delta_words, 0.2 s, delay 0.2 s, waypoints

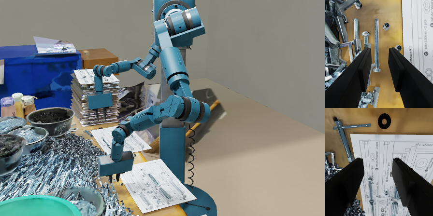R -369 771 1939, 1 100 0, 89 -1 45, 36. L -213 819 1327, -16 90 40, 93 0 37, 23. Base. Camera 873, 0 34 94, 100 0 0

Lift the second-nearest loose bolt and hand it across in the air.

R right 0 tipaway 0 close 1 L right 2 down 16 near 3 close 2 B500500500
